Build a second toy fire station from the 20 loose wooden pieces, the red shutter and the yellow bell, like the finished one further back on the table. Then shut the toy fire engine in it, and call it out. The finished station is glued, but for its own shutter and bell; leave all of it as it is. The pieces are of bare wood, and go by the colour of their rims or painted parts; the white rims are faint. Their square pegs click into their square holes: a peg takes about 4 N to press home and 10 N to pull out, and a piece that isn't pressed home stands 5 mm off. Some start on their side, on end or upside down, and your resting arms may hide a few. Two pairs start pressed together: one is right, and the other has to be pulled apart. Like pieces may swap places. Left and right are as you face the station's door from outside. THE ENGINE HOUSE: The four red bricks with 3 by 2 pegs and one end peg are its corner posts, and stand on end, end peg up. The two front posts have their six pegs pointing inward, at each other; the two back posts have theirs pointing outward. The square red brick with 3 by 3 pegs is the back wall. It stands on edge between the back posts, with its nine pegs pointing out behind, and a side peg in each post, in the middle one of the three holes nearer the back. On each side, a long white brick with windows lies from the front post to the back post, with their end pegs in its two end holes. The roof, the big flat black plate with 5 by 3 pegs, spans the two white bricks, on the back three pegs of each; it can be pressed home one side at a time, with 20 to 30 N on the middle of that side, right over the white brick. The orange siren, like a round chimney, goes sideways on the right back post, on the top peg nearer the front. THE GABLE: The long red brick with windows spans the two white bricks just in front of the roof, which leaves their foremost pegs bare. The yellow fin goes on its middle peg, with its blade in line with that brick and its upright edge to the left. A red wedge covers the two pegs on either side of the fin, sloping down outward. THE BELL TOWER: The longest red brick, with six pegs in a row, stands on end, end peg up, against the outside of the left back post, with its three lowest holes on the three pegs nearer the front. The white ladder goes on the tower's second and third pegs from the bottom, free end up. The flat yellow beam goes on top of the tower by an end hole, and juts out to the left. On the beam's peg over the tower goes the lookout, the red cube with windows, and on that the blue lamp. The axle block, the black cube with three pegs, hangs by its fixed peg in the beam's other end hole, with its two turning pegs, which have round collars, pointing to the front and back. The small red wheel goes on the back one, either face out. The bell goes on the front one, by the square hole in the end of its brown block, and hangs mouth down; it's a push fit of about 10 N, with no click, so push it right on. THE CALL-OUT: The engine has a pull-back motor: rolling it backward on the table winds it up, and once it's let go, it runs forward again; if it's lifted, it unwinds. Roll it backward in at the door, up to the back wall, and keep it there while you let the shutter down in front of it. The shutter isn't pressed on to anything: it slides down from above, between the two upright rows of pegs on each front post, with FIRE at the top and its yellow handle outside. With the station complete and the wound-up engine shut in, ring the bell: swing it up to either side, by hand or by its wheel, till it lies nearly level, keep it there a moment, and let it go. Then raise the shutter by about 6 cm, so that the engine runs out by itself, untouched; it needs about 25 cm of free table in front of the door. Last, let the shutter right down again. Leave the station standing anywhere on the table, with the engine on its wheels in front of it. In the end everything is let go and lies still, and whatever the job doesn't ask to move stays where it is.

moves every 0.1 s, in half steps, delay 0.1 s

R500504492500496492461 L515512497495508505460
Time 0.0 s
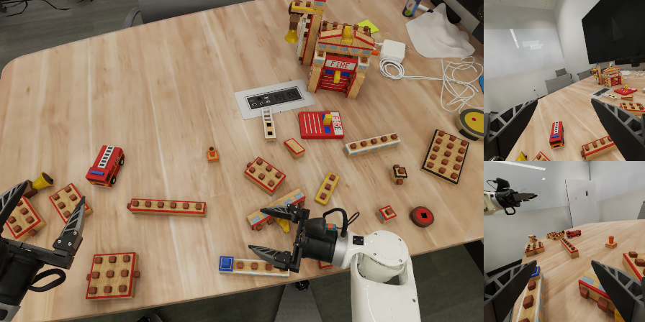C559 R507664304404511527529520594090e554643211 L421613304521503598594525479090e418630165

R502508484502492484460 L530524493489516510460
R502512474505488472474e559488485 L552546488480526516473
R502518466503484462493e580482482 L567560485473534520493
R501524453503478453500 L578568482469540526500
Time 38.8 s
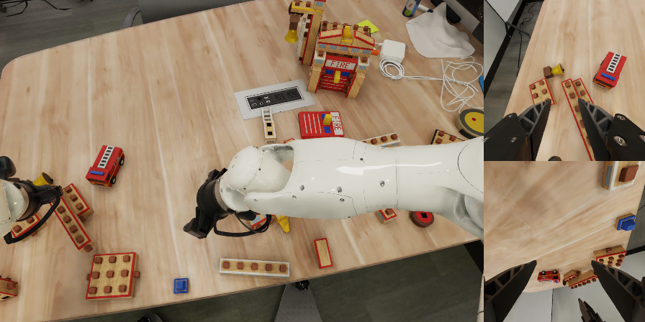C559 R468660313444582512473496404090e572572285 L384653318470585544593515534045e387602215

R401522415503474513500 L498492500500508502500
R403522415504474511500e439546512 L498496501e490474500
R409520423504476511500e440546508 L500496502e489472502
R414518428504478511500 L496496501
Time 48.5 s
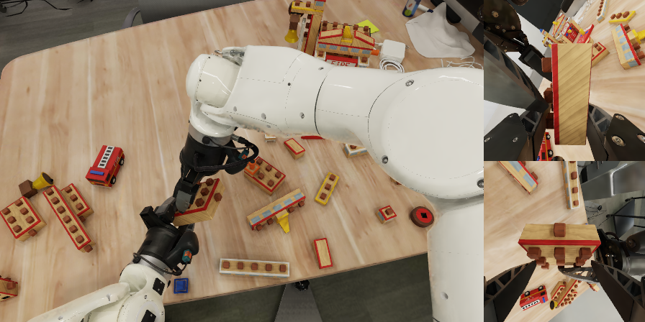C559 R471642317470590470478463410088e544552287 L467651316522538590543579456043e390604219

R511472515
R512476511e490474491 L492502500493494496490
R513474513e488470489 L486506499485486494490
R527468517 L476510498473478492490
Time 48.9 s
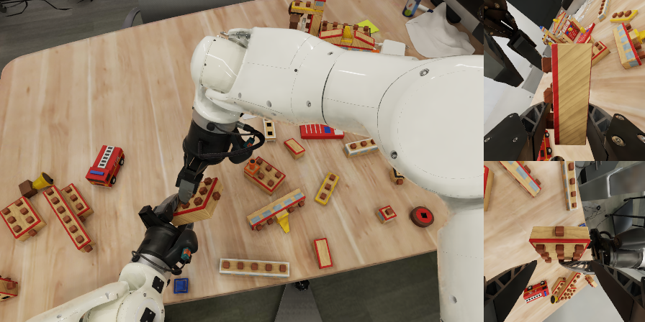C559 R473636319469590470478463410088e545548286 L466652316520541589546577455043e390604219

R537466519 L472512497464472487490
R563478521 L465510500458466486490
R582490519 L461510499454462485490
R603500518 L458510502454462485490
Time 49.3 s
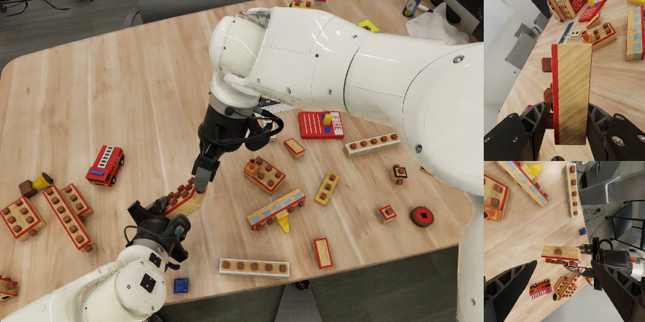C559 R483631322470591471478463410088e549544284 L459656315505564576563558448043e392605222

R609500518 L456512504454462485490
R607502517 L450512504450460486490
R597502517 L446514504446456487490e510414570
R579500513 L444512503446454487490e515414565
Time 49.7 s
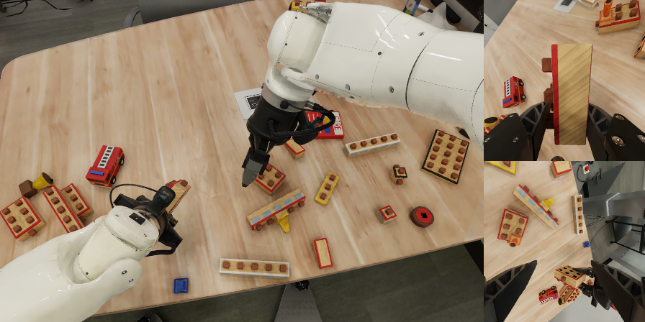C559 R504631326470591471478463410088e560543282 L451660314497586550581531451043e394597232

R565500511 L441510505447454487490e522412561
R543498510 L444510509455460489490
R529500507 L451512507459466490490
R514500503 L462524503469474493490e540426547
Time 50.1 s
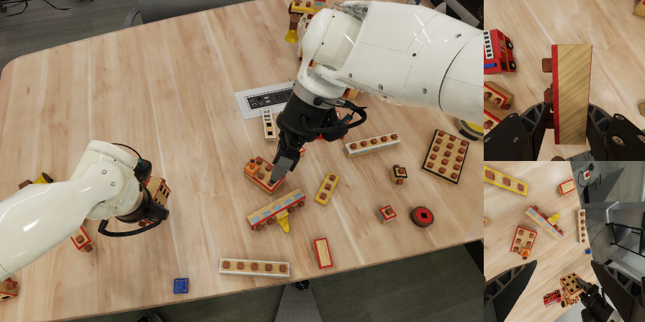C559 R515632328470591471478463410088e566543280 L442663313498599514595506471043e399582243

R508498502 L461530507478480499490
R501498502 L477536501487490501490
L487528503496496501490
L500516500e508494508
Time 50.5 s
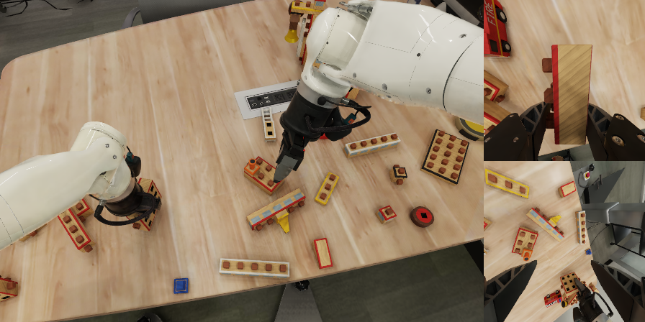C559 R516631328470591471478463410088e566543280 L437668313500600501598501481043e405573250

L500506498e507488506
hold
hold
hold
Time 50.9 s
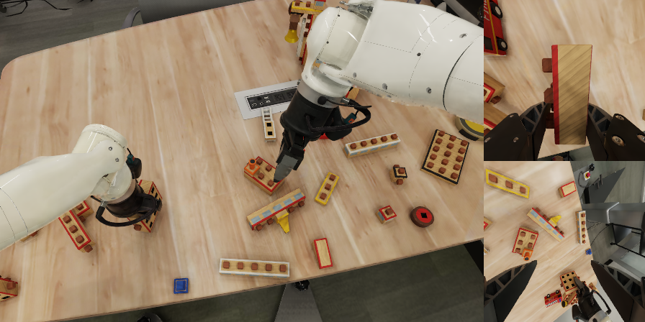C559 R517631328470591471478463410088e566543280 L437670313500600500598500482043e406573251

hold
L499508504502500500490
L497518505503502503490
L498522501
L502518499e514488510
L500512500e516478512
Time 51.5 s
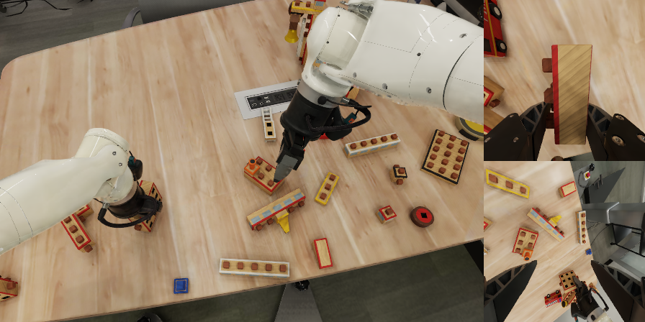C559 R517631328470591471478463410088e566543280 L437673314499600501598501481043e407574251

L494506501
L496502501
hold
hold
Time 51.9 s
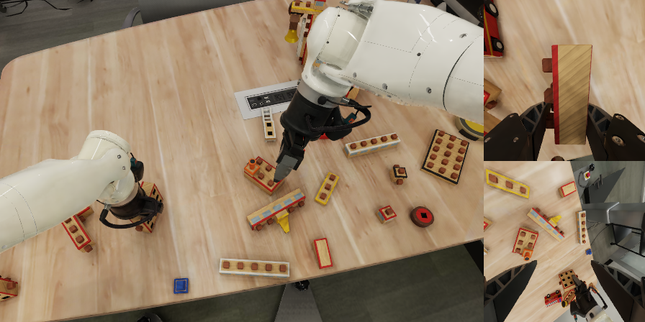C559 R517631328470591471478463410088e566543280 L437674314499600501598501481043e408571252

hold
L500502500500500500519
L500502500500500500519
L500502498500500500517
L500502498
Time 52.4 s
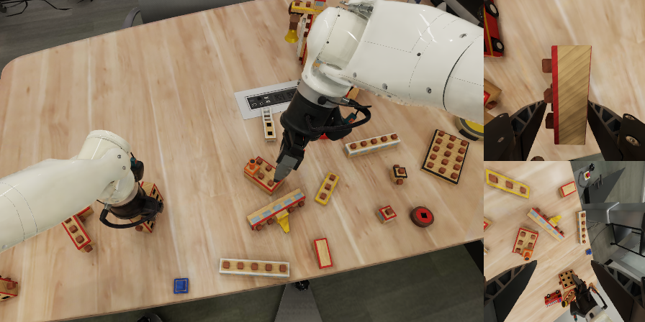C559 R517631328470591471478463410088e566543280 L437674314499600502598501481059e408571252

hold
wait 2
L499488498
L499474498
L500452502
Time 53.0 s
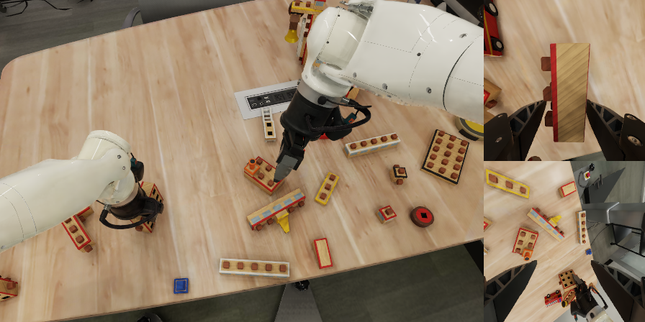C559 R517631328470591471478463410088e566543280 L437673314499600501598501481061e408570252

L500438502502498500500e501444494
L495424505512486503500e492424482
L488414505523476508500
L455442500533466510500
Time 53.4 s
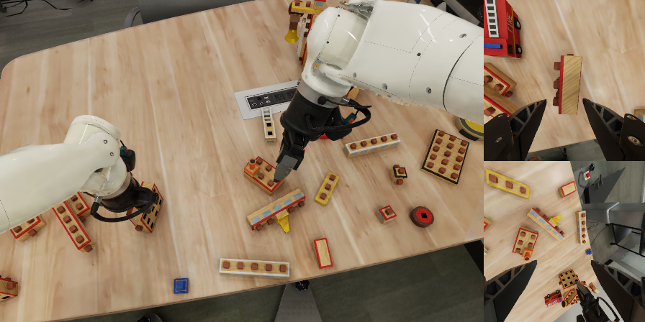C559 R517631328470591471478463410088e566543280 L436660314497600507599504489061e406560249

L424470498539458509500
L405492492537456509500
L402496495538456511500
L402506495538456511500
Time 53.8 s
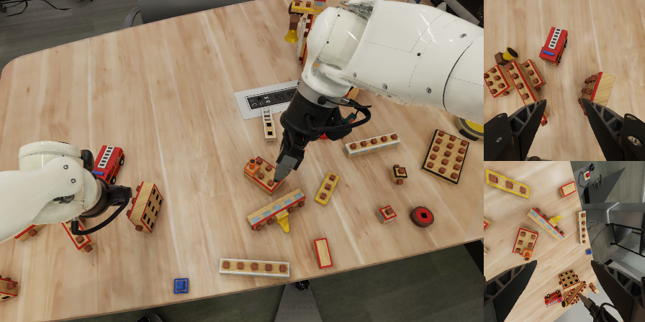C559 R517631328470591471478463410088e566543280 L420654315483593532597510521061e396555238

L405512494537456509500e458540453
L420534491533458508500e470554472
L436550493532462505500
L454550495525470506500
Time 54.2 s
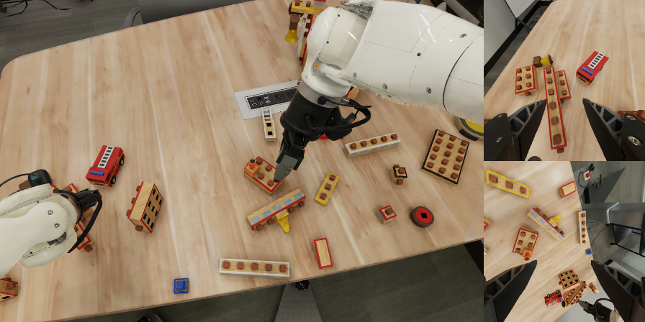C559 R517631328470591471478463410088e566543280 L401657316464580548585506553061e389562231

L456544494519474507500
L472528497513484505500
L482520498508490502500
L492508500504496501500
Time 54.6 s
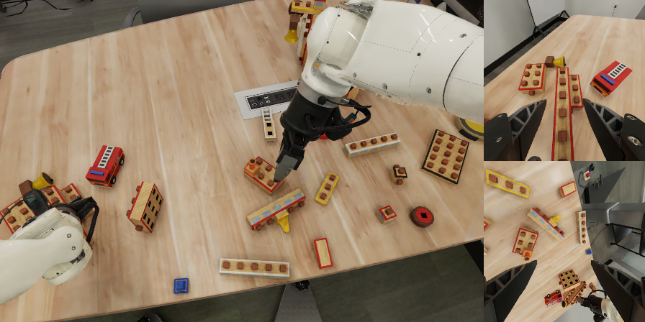C559 R517631328470591471478463410088e566543280 L394665315453572552575501566061e389569232

Re492494500 L496502501
Re492494500
hold
hold
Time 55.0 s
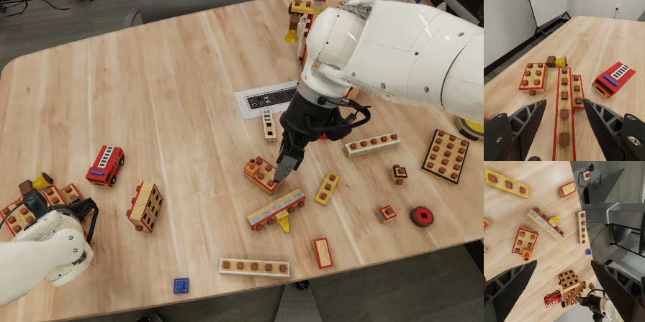C559 R517632328470591471478463410088e566542280 L393666315452571552574501567061e389569232

hold
hold
L489512514
L479524526502500500500
L477532525
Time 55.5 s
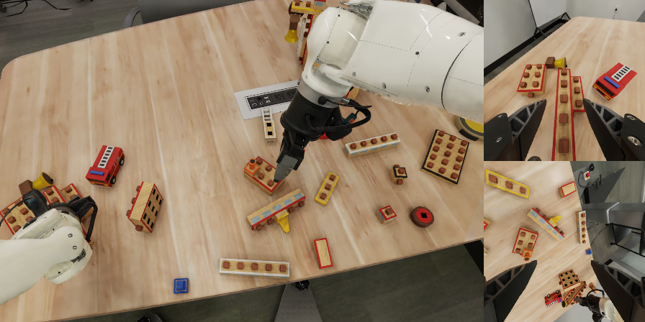C559 R517631328470591471478463410088e566542280 L391667317452571552574501567061e390570233

L480532524
L483526519
L489520514
L494512509
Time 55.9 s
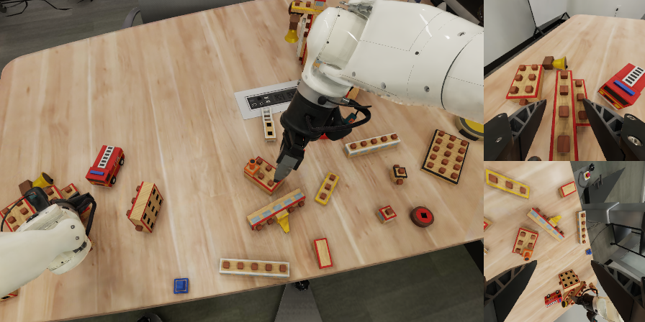C559 R517631328470591471478463410088e565542280 L387672321452570553574501567061e392574236

L497508505
L500504502500498500460
L504502501500500500460
L504502501500500500460
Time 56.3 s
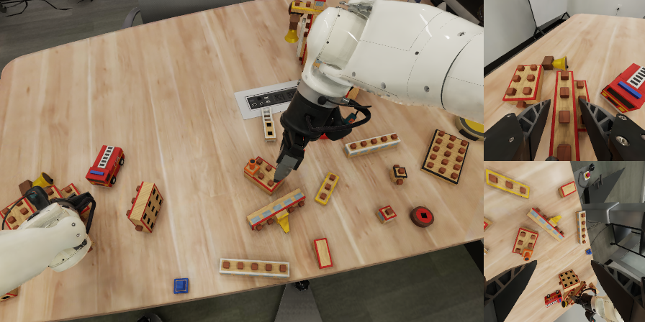C559 R517631328470591471478463410088e565542280 L386674322452570552574501567039e392575237

L502502500500500500469
L502500500500500500469
L502500500500500500469
L502488500
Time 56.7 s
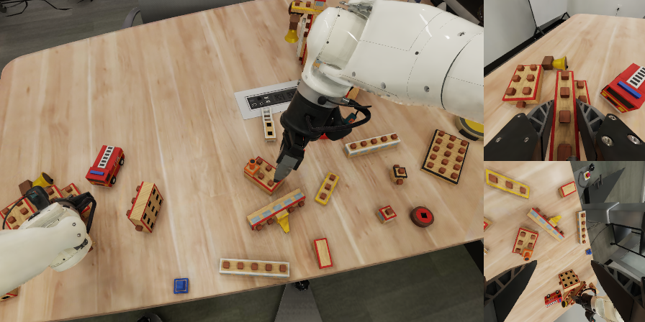C559 R517631328470591471478463410088e565542280 L386674322452570552574501567031e392575237

L502474500
L500444502
L497424503e479474468
L499448504e483488475
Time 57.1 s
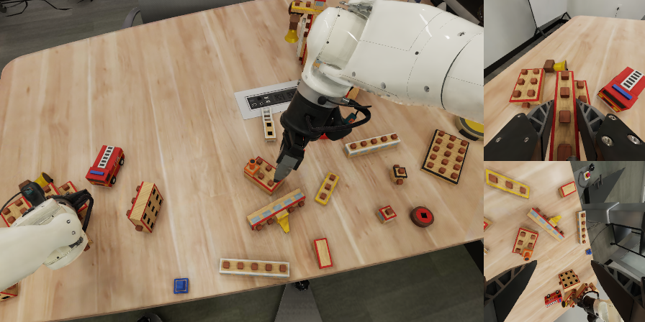C559 R517631328470591471478463410088e565542280 L387667322452571552574502567031e391572235

L501480504
L500496500
L498496501
L498496501
L498496501
L498496500
hold
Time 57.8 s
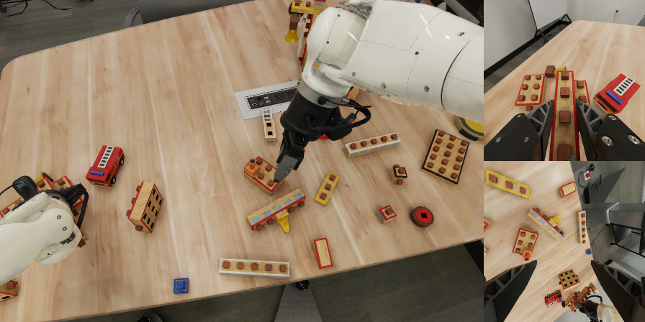C559 R517631328470591471478463410088e565542280 L387663322452570552574501567031e389571233

hold
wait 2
L502498499503510505490
L505498495506518510490
L507504487506530518490
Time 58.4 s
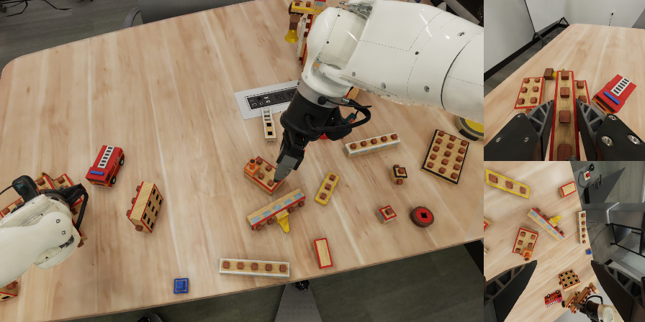C559 R517631328470591471478463410088e565542280 L387662322452568556577502563031e389571231

L510502484509542525490
L513504479510548527490
L514504477511552529490
L514506475511554531490e478510454
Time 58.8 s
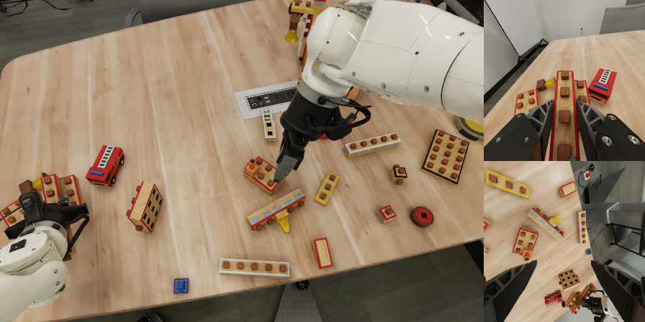C559 R517631328470591471478463410088e565542280 L390661321462554575592514536031e386570226

L510506474511554533490e479514452
L509510471511554533490
L509510471511554531490
L504506474506552536490
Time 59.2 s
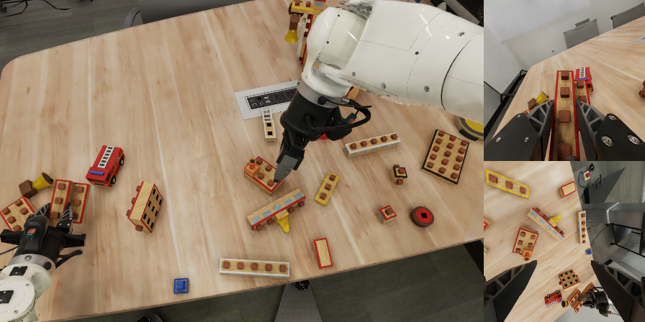C559 R517631328470591471478463410088e565542280 L394660317487539591594535498031e382571218

L504504476501548539490
L505500481500548541490e494492474
L505500479500550541490e494492474
L503500480499548541490
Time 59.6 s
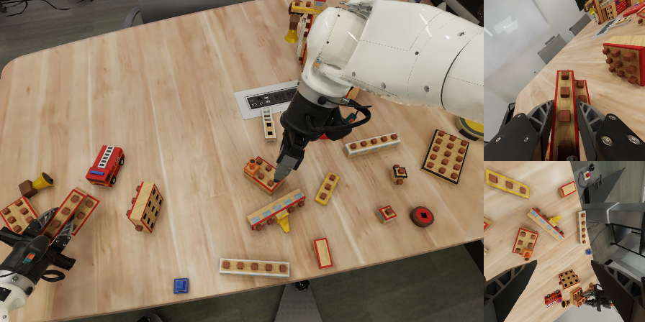C559 R517631328470591471478463410088e565542280 L398660312513537592572560466031e381569213

L505500481499548541490
L507498481500550543490
L507500481500550543490
L508498483501546546490e500482492
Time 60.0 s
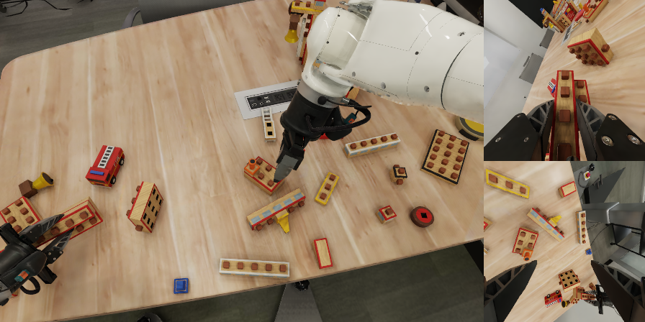C559 R517631328470591471478463410088e565542280 L400661308534545583533577445031e381565212

L508500483501544548490e501480488
L508496483502540550490
L510496482502540552490
L515496479502542550490
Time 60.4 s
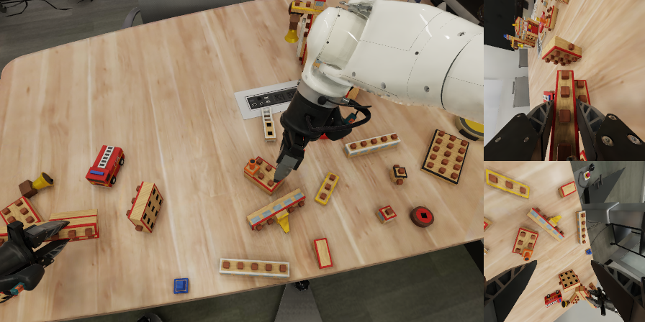C559 R517631328470591471478463410088e565542280 L402661304541558570484580443031e382560211

L515498481502542550490
L515498481502540552490
L515498479502540552490e513460505
L516498477510536552490e511466498
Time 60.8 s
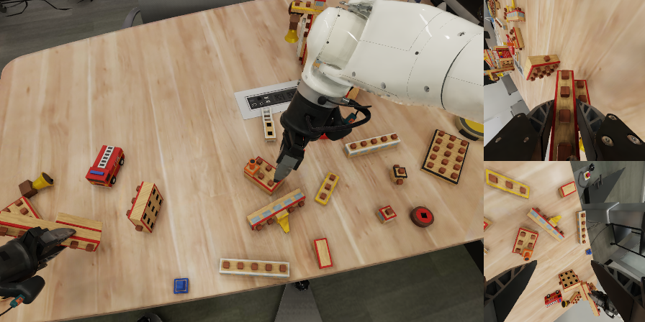C559 R517631328470591471478463410088e565542280 L405660300536572559439566456031e384552213

L515496479517534551490
L521498474519534552490
L518498476520534552490
L519502472519534552490
